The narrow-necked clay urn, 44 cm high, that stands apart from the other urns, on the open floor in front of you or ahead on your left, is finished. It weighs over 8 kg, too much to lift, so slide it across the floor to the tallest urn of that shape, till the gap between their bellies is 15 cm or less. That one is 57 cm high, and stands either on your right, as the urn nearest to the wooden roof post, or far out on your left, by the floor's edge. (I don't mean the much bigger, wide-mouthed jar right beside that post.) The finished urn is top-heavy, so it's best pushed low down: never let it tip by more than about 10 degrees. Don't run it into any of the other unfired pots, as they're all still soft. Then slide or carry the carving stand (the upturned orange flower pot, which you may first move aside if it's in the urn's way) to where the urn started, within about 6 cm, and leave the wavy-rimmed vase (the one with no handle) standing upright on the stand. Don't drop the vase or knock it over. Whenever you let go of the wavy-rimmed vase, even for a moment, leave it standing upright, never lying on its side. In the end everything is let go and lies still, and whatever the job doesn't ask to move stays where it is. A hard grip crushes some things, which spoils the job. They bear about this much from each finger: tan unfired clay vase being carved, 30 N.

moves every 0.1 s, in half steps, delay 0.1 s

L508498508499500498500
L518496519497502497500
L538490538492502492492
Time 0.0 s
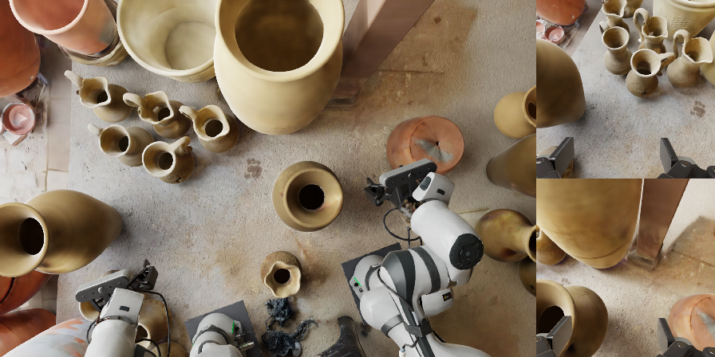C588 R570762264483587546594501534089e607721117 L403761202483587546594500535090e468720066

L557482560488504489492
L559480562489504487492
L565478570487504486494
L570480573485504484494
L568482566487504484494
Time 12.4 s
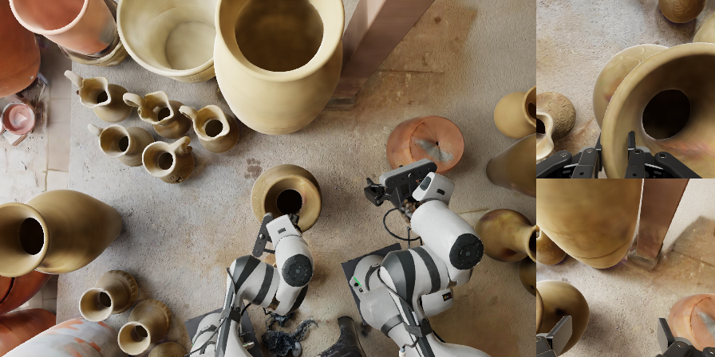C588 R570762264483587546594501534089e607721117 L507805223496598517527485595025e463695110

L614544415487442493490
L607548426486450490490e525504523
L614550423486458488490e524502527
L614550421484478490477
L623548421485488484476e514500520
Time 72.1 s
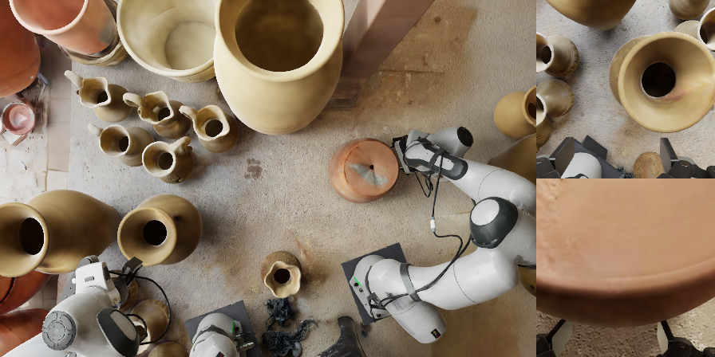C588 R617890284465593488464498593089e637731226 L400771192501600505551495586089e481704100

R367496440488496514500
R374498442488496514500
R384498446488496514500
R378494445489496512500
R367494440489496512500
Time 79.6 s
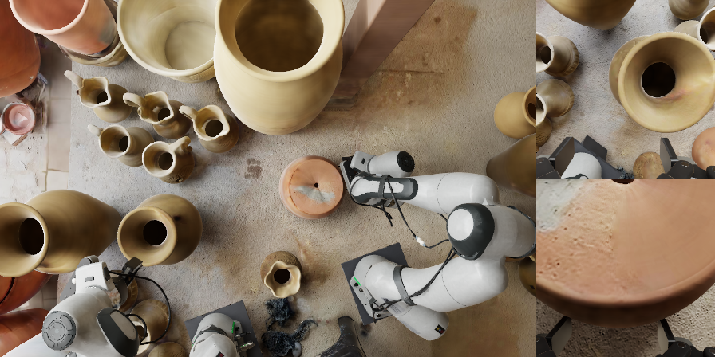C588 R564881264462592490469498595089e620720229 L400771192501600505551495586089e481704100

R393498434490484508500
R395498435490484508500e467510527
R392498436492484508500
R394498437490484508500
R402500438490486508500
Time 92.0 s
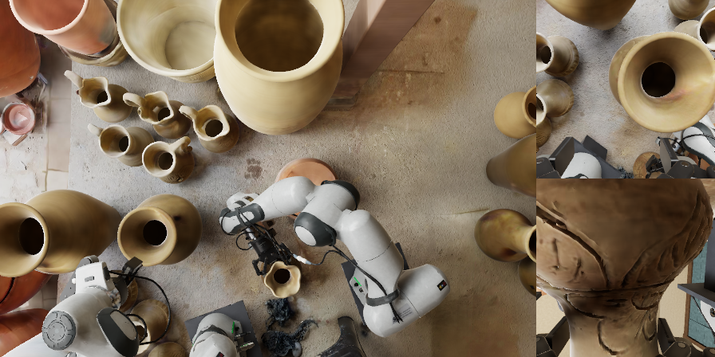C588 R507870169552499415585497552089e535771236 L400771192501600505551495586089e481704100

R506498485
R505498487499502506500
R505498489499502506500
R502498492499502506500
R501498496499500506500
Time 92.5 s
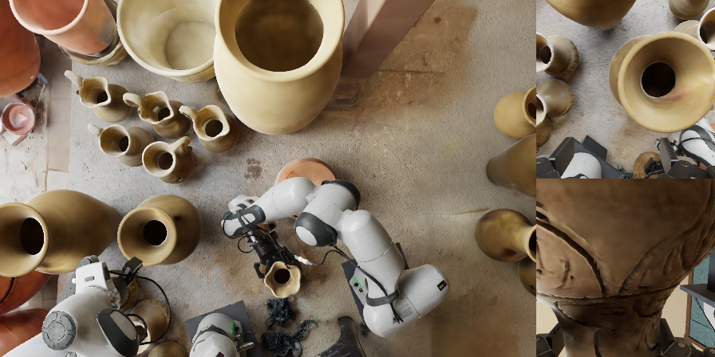C588 R509870166552499415585497552089e535770237 L400771192501600505551495586089e481704100

R500498498499500506500
R499498498497500505500
R499496498497500505500
R499492498497500505500
R498480500
R498470500
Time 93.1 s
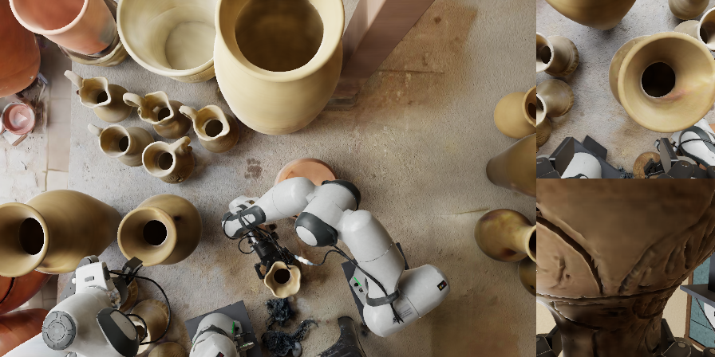C588 R509869165552499415585497552089e536769237 L400771192501600505551495586089e481704100

R498458501
R496452501
R496448501
R496438499
R496432499494500500500
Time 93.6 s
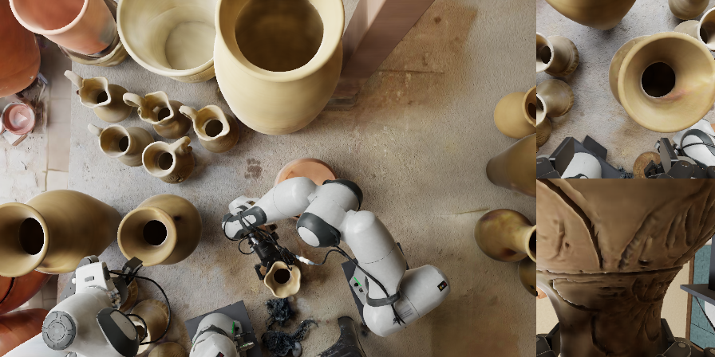C588 R510867165552502415585498552089e536766237 L400771192501600505551495586089e481704100

R496424499492500500500
R496422499490500500500
R496420499488500499500
R497424497488500499500
R497426495488498497500
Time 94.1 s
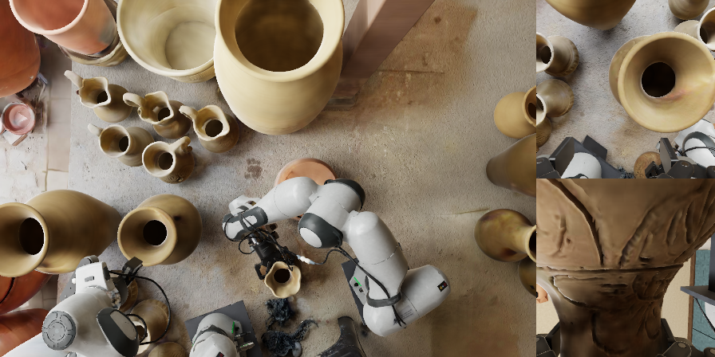C588 R510866166551505414586498551089e537762237 L400771192501600505551495586089e481704100

R495430495486498497500
R495432495486498497500
R495432495486500497500
R497436497488498497500
R500448500490498498500
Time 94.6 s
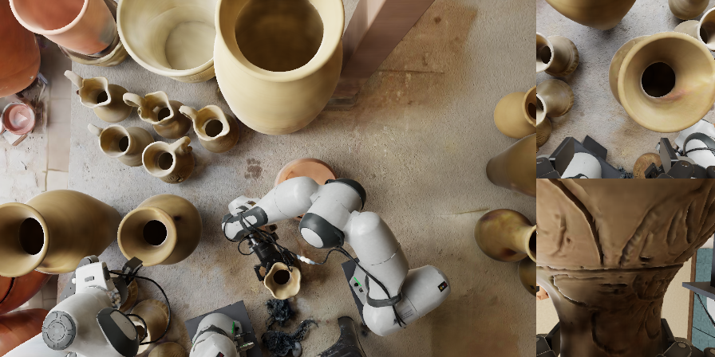C588 R509862165551503414586499551089e538761237 L400771192501600505551495586089e481704100

R503468503494498499500
R503488503
hold
R500508498
R499508498
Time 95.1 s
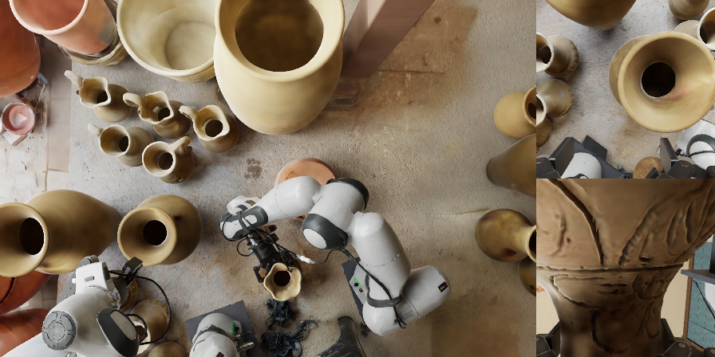C588 R509856166552501415585500552090e539758237 L400771192501600505551495586089e481704100

R499510498
R496510499
R496496499
R496482499
R497442497
R498404500
R502366500
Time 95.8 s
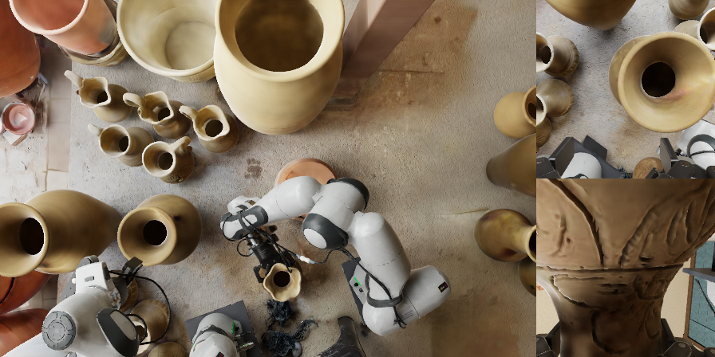C588 R509854165551499414586500551090e539756237 L400771192501600505551495586089e481704100

R505344505
R510338509506496500500
R514342510508496500500
R519362521508492500500e539376452
R520380534508490500500e534398455
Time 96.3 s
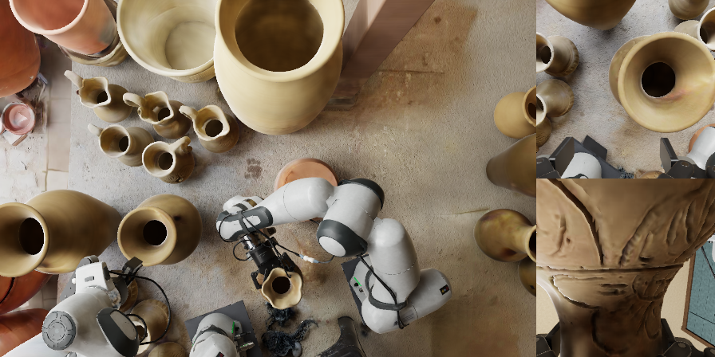C588 R508829166552497415585502552090e546740235 L400771192501600505551495586089e481704100

R523410555508484500500
R521430571506482501500
R513456563506484501500
R516476578505480503500
R518490593505476503500
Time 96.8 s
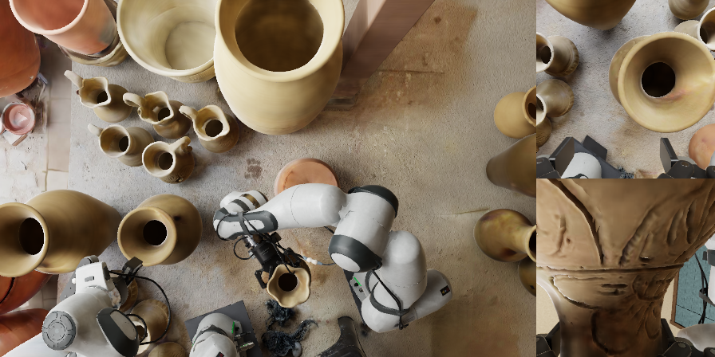C588 R514813173559497419581500559090e550728230 L400771192501600505551495586089e481704100

R519494599505474503500
R516498609503472505500
R515502615501472504500
R513506614501472504500
R512508616499470504500e472542512
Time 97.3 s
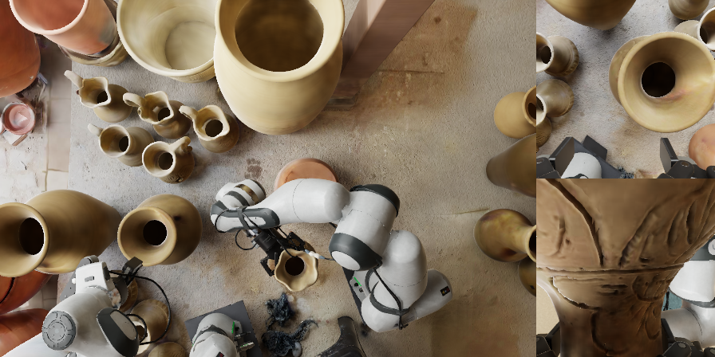C588 R520810188570499429571498570090e550729231 L400771192501600505551495586089e481704100

R512510616499470504500
R513510614499470504500
R511510614500468502500
R510508616501466502500
R511506614501466502500
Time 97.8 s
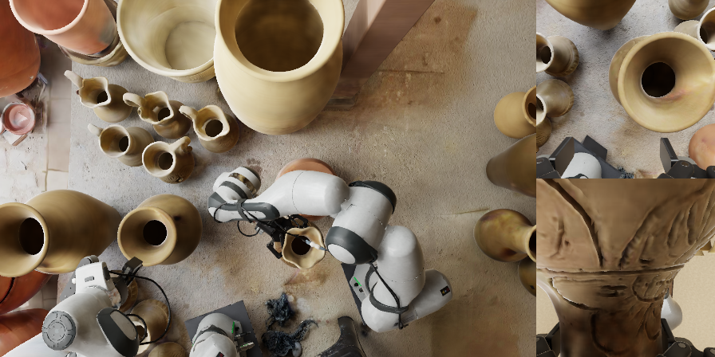C588 R526810205580499440560500580090e549733233 L400771192501600505551495586089e481704100

R510506616501466502500
R510504618501468502500
R510502616501468502500
R510502616502468500500
R510500618502466500500e472522495
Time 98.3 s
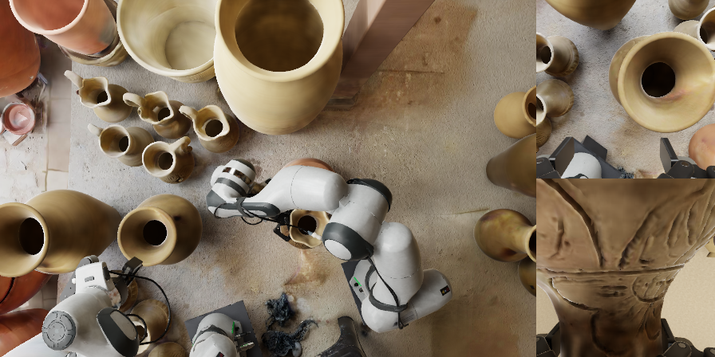C588 R531811223589500454546500589090e548737235 L400771192501600505551495586089e481704100

R508498615502466500500e473520493
R508498615502466500500
R508496615502466499500
R504496598502472499500
R500498591503474497500
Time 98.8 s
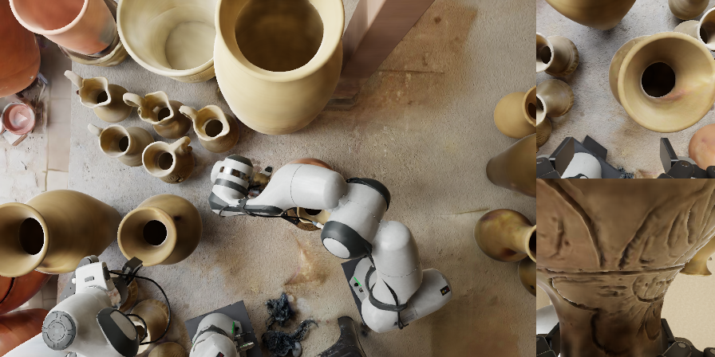C588 R537812239595501469531501595090e547738235 L400771192501600505551495586089e481704100

R498502584503476497500
R494500573503480497500
R493506562503484497500
R491510553503486497500
R488514549503488497500
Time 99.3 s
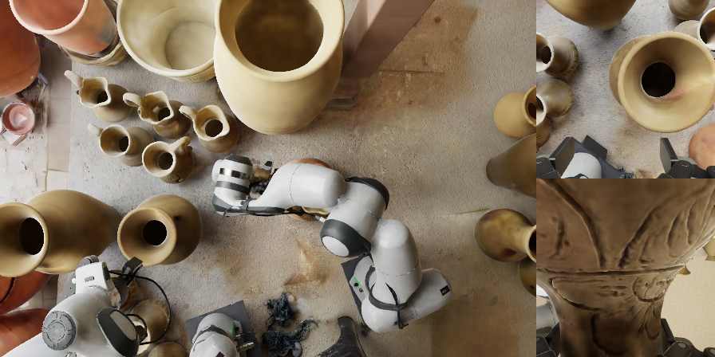C588 R539814247597500477523501597090e547739236 L400771192501600505551495586089e481704100

R487516544504490499500
R485516542504490499500
R485516542504490499500
R485516542506490500500
R484516539506490500500
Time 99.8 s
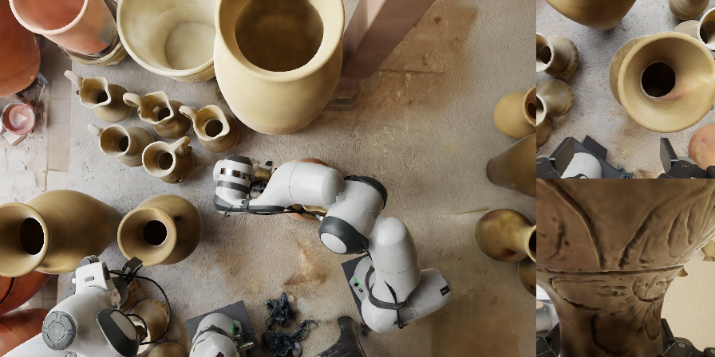C588 R540817248597500477523502597090e547742237 L400771192501600505551495586089e481704100

R484514539506490500500
R484512539506490500500
R484506539506490500500
R484502539507490498500
R482498539507490498500
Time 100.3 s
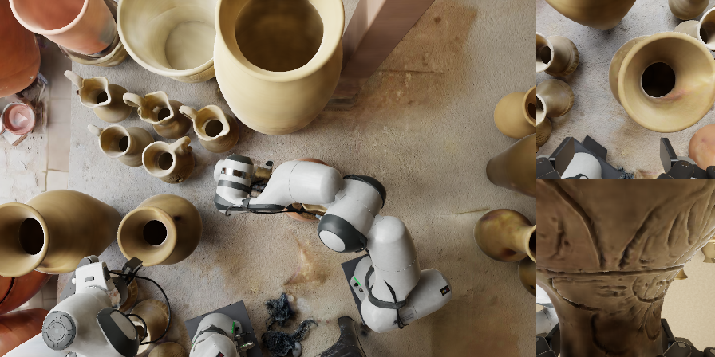C588 R540820248597500477523503597090e546744238 L400771192501600505551495586089e481704100

R482498539507490498500e475506485
R482498539507490498500
R482498539506490500500
R483498535506490500500
R487498526504492501500
R493498513
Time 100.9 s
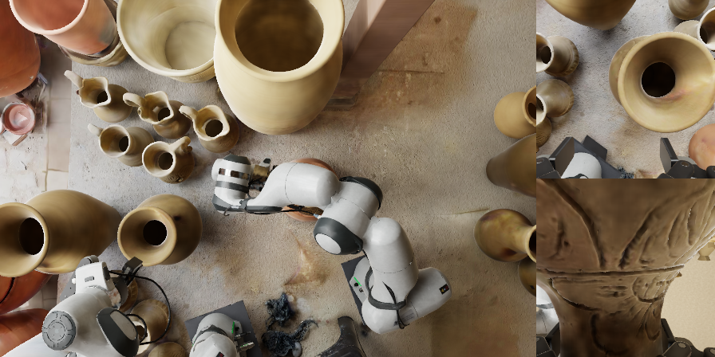C588 R538820251598500480520500598090e544744236 L400771192501600505551495586089e481704100

R501498504
R506498501
R508498502
R506498500
R504498499
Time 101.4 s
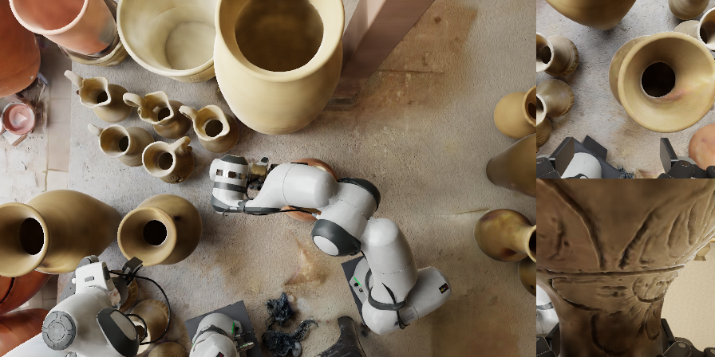C588 R537820253598501482518500598090e543745236 L400771192501600505551495586089e481704100

R502498499
R502496499
R502498499
R502498499
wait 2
R502502499
R502504499
R502510499
R502514499
R500516498
R500518498
R500518498
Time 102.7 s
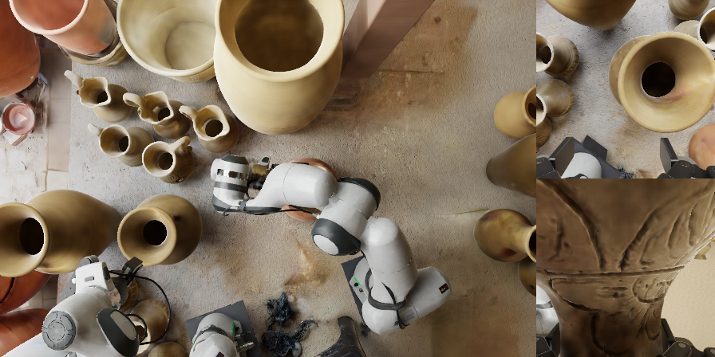C588 R538820253598499482518500598090e543745236 L400771192501600505551495586089e481704100

R500518498
R499518498
R498518500
R498518500
R498518500
R498518500
R498518500
R498520500504500501500
R498522500506500501500
R498528500513500499500
R500534500519500499500
R500542502527502499500
R501548504533502500500
R499548504531502501500
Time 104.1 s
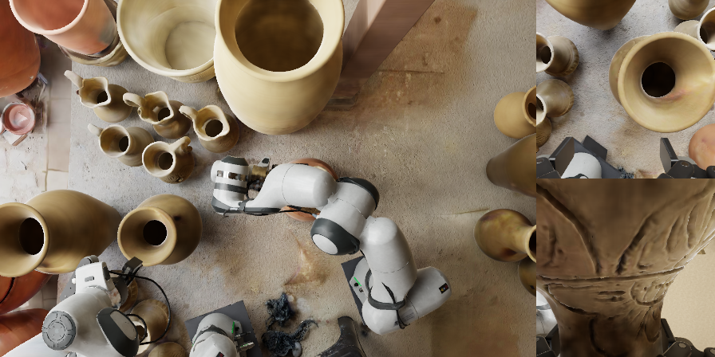C588 R538820252598497482517496598090e543746236 L400771192501600505551495586089e481704100

R499550504527502500500
R499554506524502502500
R499554506516502504500
R499554506506504508500
R499554506500504510500
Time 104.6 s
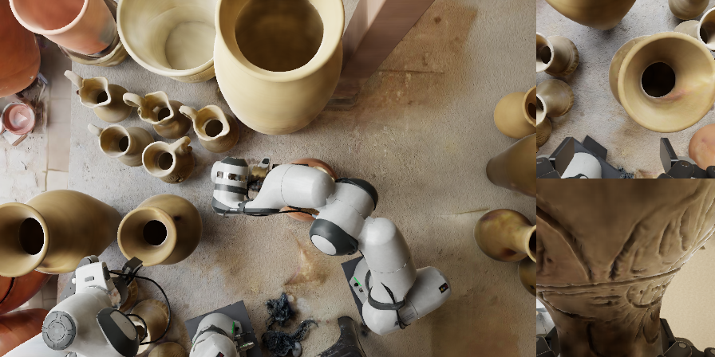C588 R538820252598496483517493598090e542746236 L400771192501600505551495586089e481704100

R499554506491504510500
R499554506484504513500
R499552504478504513500
R499546504484504513500
R499536506493504511500
R499528506502504509500
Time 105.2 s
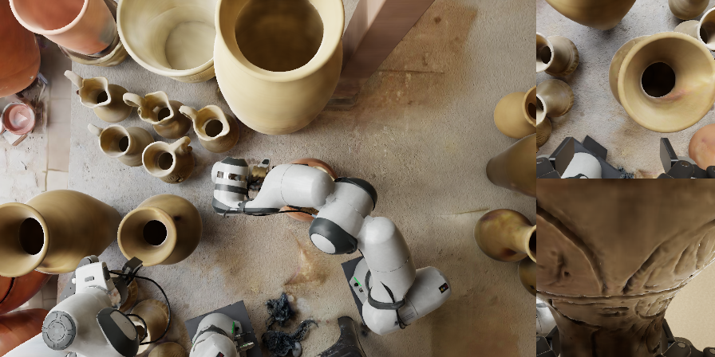C588 R538822252598496483517501599089e542748236 L400771192501600505551495586089e481704100

R499522506506504508500
R499522506506504508500
R499522506506504508500
R499522506506504508500
R499522506506504508500
R499522506506504510500
R499522504504504509500
R499522504504504509500
R499522504504504507500
R499522504504504507500
R499522504504502507500
R495522505504502507500
R491522504504502507500
R480522507504502507500
R467522508504502507500
R456522510504502507500
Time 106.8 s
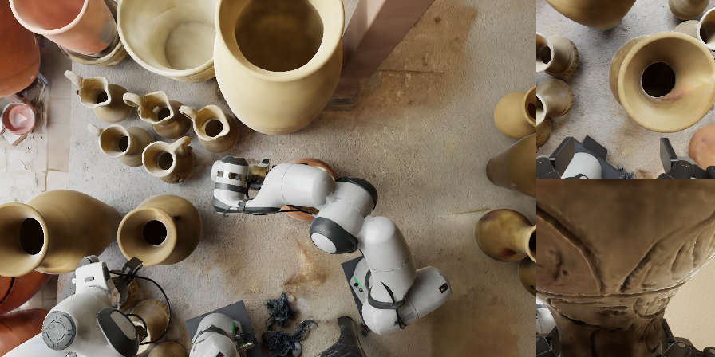C588 R538822252598497482518501598089e542748236 L400771192501600505551495586089e481704100

R446522509502502507500
R434520510
R425518512
R416512514
R413504519
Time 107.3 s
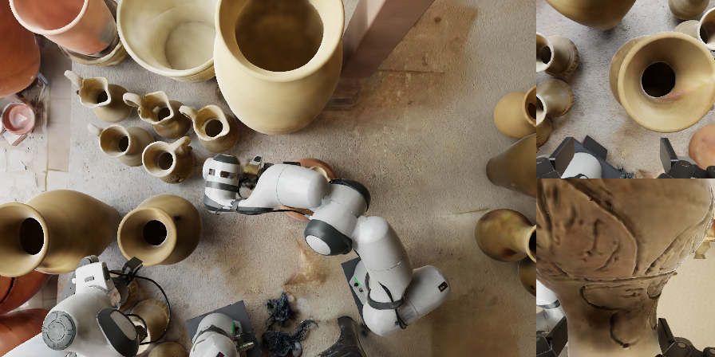C588 R530822254598500481519499598089e538752235 L400771192501600505551495586089e481704100

R421482518
R433462514
R449444506
R460432504
R473442501
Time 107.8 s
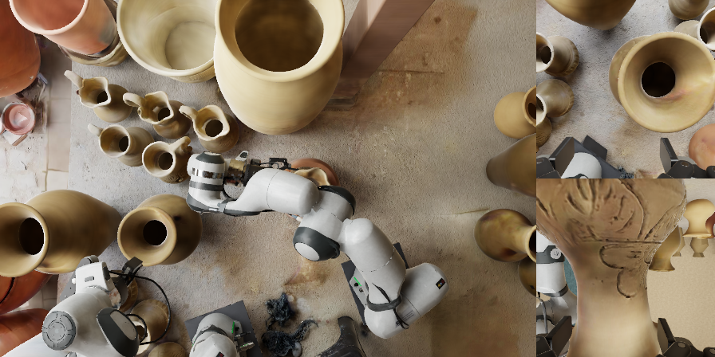C588 R519815256598500481519498598089e531758231 L400771192501600505551495586089e481704100

R479452501
R484470498
R486484499
R488492497
R488496497
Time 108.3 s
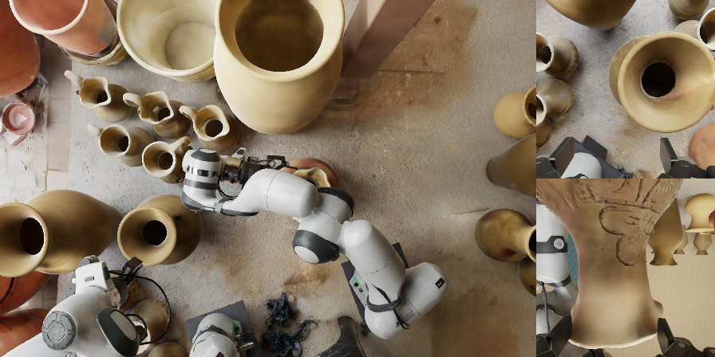C588 R517809257598500479521498598089e531757229 L400771192501600505551495586089e481704100

R489496495
R489496495e486492482
R491496496
R492496498
hold
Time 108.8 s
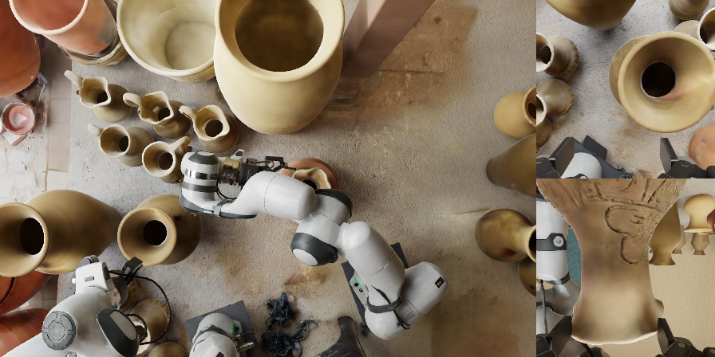C588 R516808256598499481519500598089e529756228 L400771192501600505551495586089e481704100

hold
R503504503
R506504501
R504504499
R503504497
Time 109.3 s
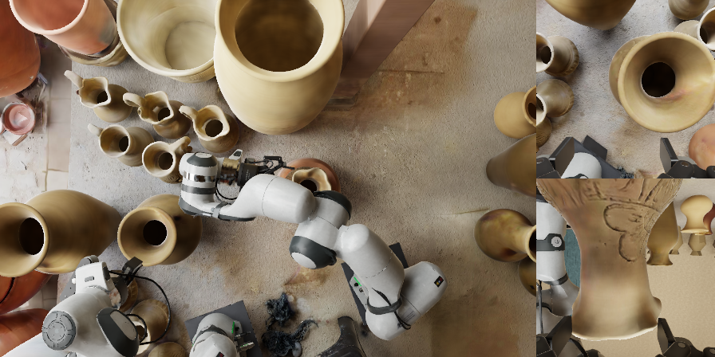C588 R516808257598500482518499598089e529756227 L400771192501600505551495586089e481704100

R501502494
R501502494
R501502494
R503502497
hold
hold
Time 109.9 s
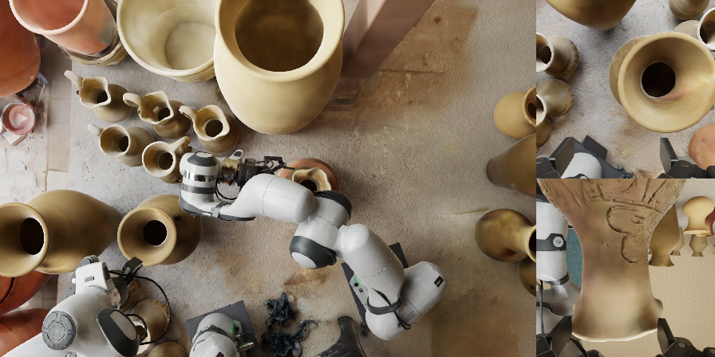C588 R516808257598500482518500598089e529756227 L400771192501600505551495586089e481704100

hold
hold
hold
hold
hold
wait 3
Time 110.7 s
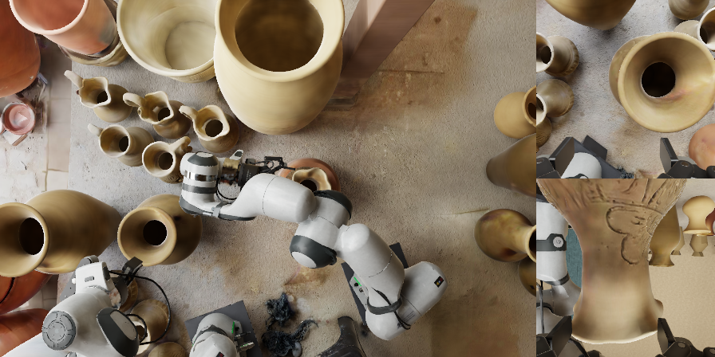C588 R516808256598500482518500598089e529756227 L400771192501600505551495586089e481704100

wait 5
R496498501
R491498502
R478496505
R466496506
R454488509
R446482511
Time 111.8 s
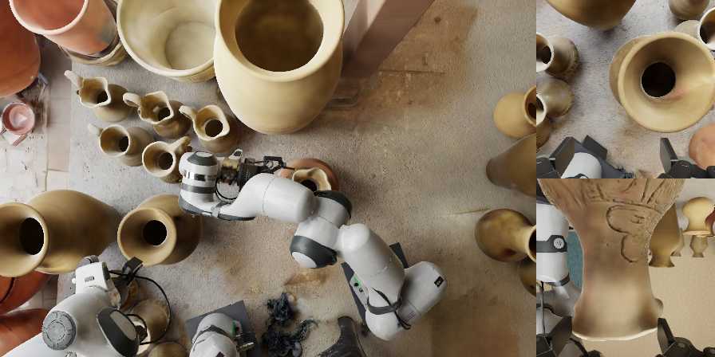C588 R515807257598502481519500598089e528756227 L400771192501600505551495586089e481704100

R450466512
R456456510500500494500
R466440506500502494500
R472426503500502494500
R477422502
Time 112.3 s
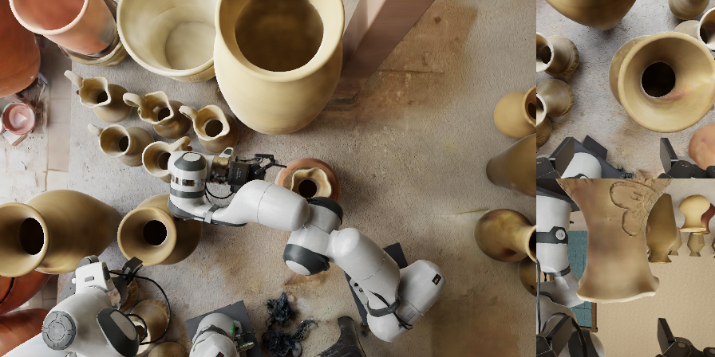C588 R509799258598502483518500598089e524759222 L400771192501600505551495586089e481704100

R481422503
R483434502
R485446500
R488464499
R490478500
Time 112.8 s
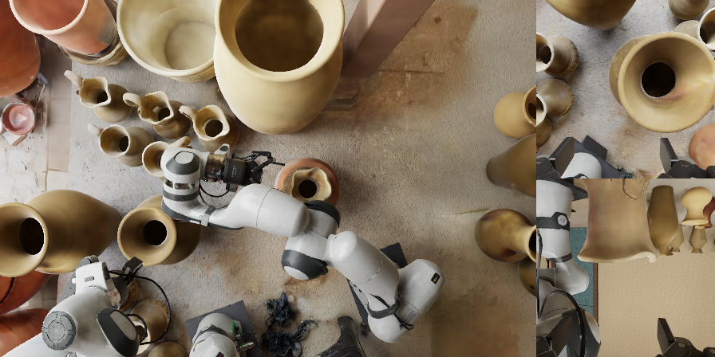C588 R507788259598502481519500598089e522759220 L400771192501600505551495586089e481704100

R490484500
R492486498
R490488498
R490488498
R491492496
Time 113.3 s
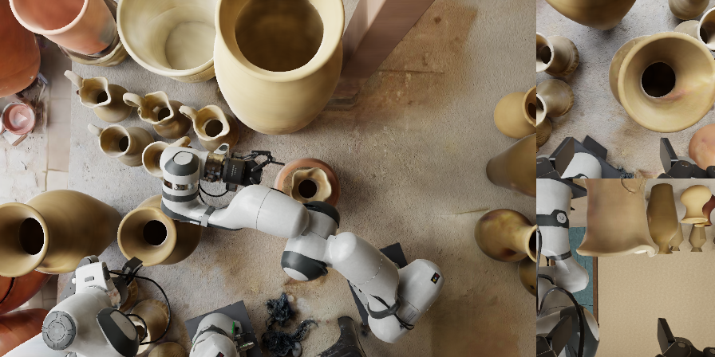C588 R507786259598501482518499598089e522759219 L400771192501600505551495586089e481704100

R491500496
R495506497
R500510500
R501508502
R503504503
